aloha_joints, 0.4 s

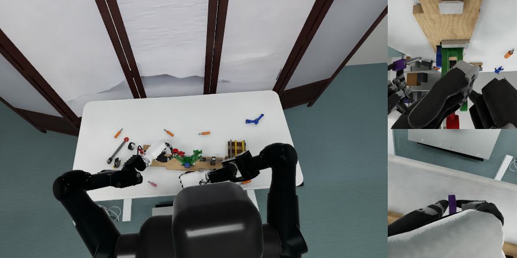R joints 89 -11 -36 95 -129 -18 -4, 267 17 48, 10 3 -99, -25 97 0, 9, tips -18 145 183, -14 175 188, -25 143 149, -46 148 144, -68 151 138. L joints -79 36 28 -96 45 31 5, 410 87 96, -11 -85 -52, 99 -14 2, 5, tips 45 125 188, 46 174 194, 49 130 149, 69 135 140, 89 138 130. Camera -7 12 1143, 47 -3 -88, -7 -100 0
[-1.374, 0.636, 0.497, -1.672, 0.778, 0.537, 0.081, 0.05, 0.045, 0.125, 0.188, 0.046, 0.174, 0.194, 0.049, 0.130, 0.149, 0.069, 0.135, 0.140, 0.089, 0.138, 0.130, 1.552, -0.195, -0.625, 1.659, -2.252, -0.320, -0.064, 0.09, -0.018, 0.145, 0.183, -0.014, 0.175, 0.188, -0.025, 0.143, 0.149, -0.046, 0.148, 0.144, -0.068, 0.151, 0.138]

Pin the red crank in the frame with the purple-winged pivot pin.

[-1.361, 0.641, 0.486, -1.671, 0.788, 0.532, 0.087, 0.00, 0.045, 0.125, 0.188, 0.046, 0.174, 0.194, 0.049, 0.130, 0.149, 0.069, 0.135, 0.140, 0.089, 0.138, 0.130, 1.552, -0.195, -0.625, 1.659, -2.252, -0.320, -0.064, 0.00, -0.018, 0.144, 0.183, -0.014, 0.174, 0.188, -0.025, 0.143, 0.149, -0.046, 0.148, 0.144, -0.068, 0.151, 0.138]
